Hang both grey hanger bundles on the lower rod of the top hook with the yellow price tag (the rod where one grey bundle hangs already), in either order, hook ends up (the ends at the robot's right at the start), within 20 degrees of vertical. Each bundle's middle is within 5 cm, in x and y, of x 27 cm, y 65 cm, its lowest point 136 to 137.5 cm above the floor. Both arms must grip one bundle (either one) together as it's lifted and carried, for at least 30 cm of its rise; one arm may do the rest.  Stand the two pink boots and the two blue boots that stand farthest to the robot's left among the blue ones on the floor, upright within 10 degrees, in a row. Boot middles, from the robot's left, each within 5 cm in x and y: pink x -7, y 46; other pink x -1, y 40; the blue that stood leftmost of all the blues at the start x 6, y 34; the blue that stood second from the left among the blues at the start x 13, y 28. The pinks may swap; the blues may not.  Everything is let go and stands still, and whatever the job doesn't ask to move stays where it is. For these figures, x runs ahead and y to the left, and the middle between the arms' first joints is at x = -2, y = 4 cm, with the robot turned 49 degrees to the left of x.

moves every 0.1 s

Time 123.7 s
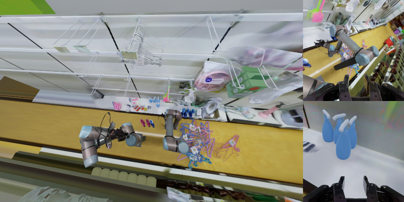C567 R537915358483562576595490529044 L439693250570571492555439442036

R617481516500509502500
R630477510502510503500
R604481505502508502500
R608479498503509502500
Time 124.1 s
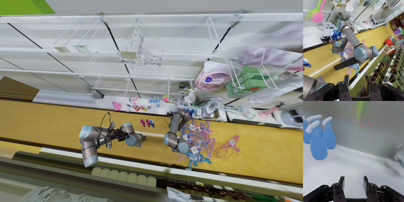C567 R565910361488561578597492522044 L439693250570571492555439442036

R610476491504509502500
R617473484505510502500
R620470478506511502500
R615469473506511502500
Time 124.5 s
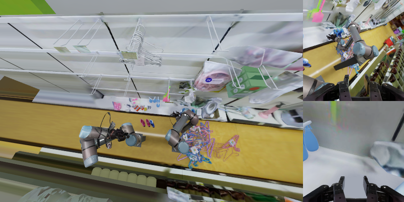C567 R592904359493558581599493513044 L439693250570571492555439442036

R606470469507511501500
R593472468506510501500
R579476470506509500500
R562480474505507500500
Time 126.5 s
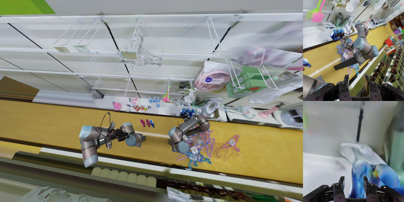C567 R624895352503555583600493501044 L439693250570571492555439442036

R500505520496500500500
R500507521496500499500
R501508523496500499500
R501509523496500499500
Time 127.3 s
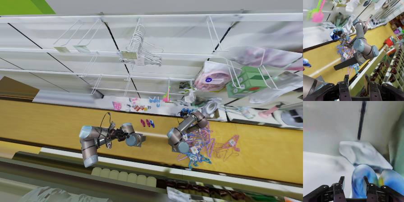C567 R624898362503561579600493502044 L439693250570571492555439442036

R500513517
R499516518
R498515514
R499511510500500500460
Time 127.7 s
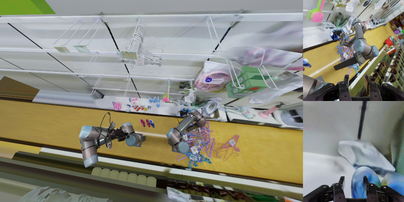C567 R624901366503561579600493502044 L439693250570571492555439442036

R499507506500500500460
R499505503500500500460
R499503501
R499502501500500500464
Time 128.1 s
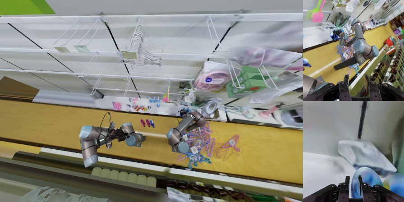C567 R624902367503561579600492502016 L439693250570571492555439442036

R499502500500500500479
R499501500500500500488
R499501500499500500489
R499500499499500500490
hold
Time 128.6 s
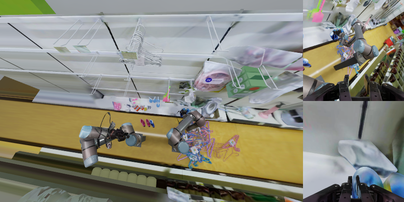C567 R624903367503561579600492502010 L439693250570571492555439442036

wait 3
R501493500
R501486500
R498472487500502500490
R495458475500503500490
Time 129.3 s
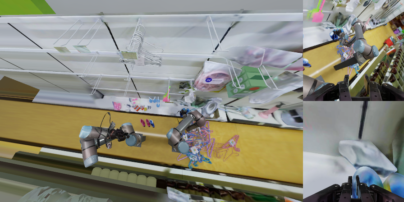C567 R623900366503562578600493502010 L439693250570571492555439442036

R494448464499505500490
R492442456499507500491
R494453464499505500491
R496466475499504499491
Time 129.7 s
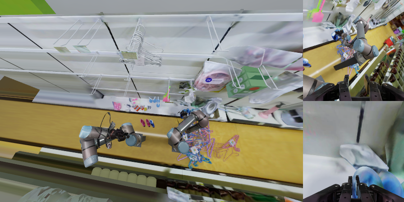C567 R622889357506563578600493497009 L439693250570571492555439442036

R498479485
R500488493
R501493497
R502495499
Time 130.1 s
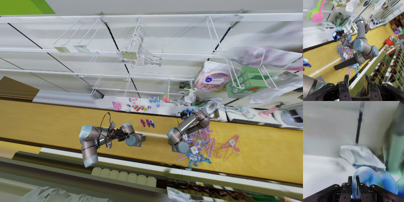C567 R621885354508563577600493496010 L439693250570571492555439442036

R502497500
R501498500
hold
hold
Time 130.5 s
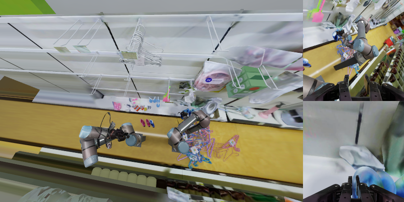C567 R621885354508563577600492496010 L439693250570571492555439442036

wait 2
R457516480495495500490
R383535438485486500490
R384535438485486500490
R402529446487488500491
R402523439487487500491
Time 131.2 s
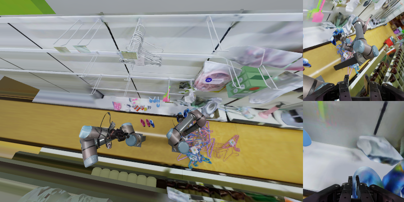C567 R598892342501571571599492506009 L439693250570571492555439442036

R431515455491490500491
R449510466493493500491
R469506479496495500491
R484503489498498500491
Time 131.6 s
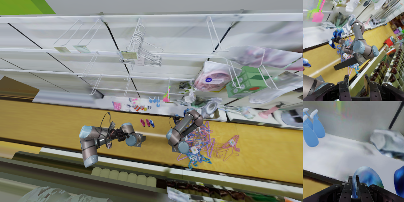C567 R585895333497575566599492514009 L439693250570571492555439442036

R491502494
R495501496
R497501498
hold
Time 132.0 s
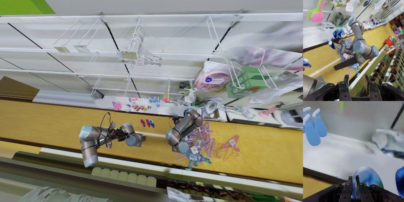C567 R583895332496575566599492514009 L439693250570571492555439442036

hold
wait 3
R498502501
R490507503500498500492
R477514506499496499492
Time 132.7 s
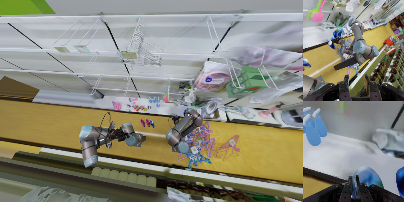C567 R582895332496575566599492514009 L439693250570571492555439442036

R461523509499494499492
R444532510499492498491
R427540510500491498491
R412546508501490497491
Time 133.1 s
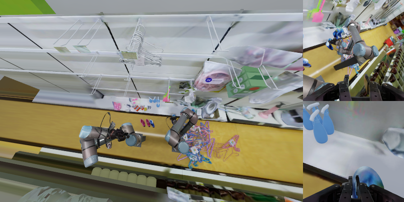C567 R570902335493576565598491520009 L439693250570571492555439442036

R399549504503489497491
R388551498504488498491
R381551490506487499491
R407538489505490500491
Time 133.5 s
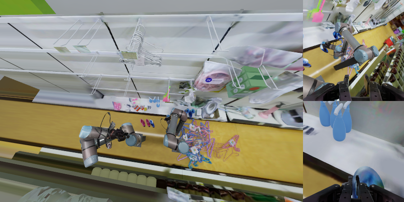C567 R544915335488574566595489529009 L439693250570571492555439442036

R405536481506490501491
R404534474507490502491
R397535465508489503491
R395534457508488505491
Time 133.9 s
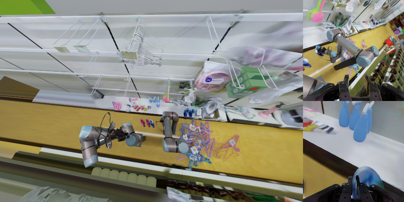C567 R521923329482570569592488537009 L439693250570571492555439442036

R399530451508488506491
R409526449508489507491
R423521450507491507491
R439516456506493507491
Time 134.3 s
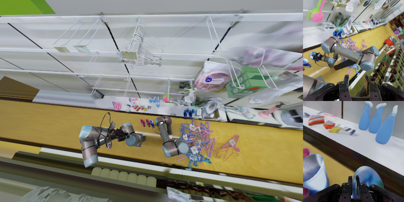C567 R499930318472565571589490544009 L439693250570571492555439442036

R456511466504495505491
R472507477503496504491
R484504487502498502491
R492502493
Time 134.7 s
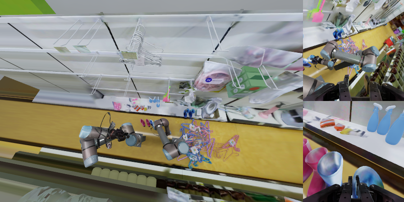C567 R491932311467562571588492547009 L439693250570571492555439442036

R496501497
R499500499
hold
hold
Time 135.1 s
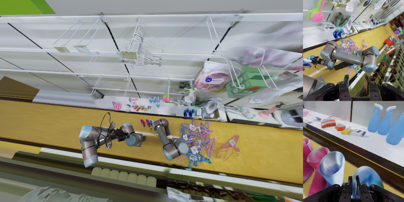C567 R490932311467561572588492547009 L439693250570571492555439442036

hold
R500501500500500500535
R500503500500500500535
R500503500500500500535
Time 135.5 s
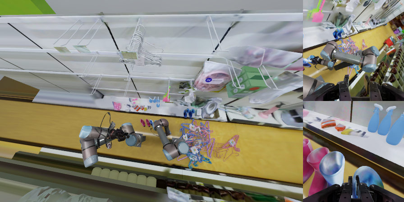C567 R490932311467561572588492547012 L439693250570571492555439442036

R500502500500500500535
R501484498504499502530
R502467495508499504515
R502448495503499502500
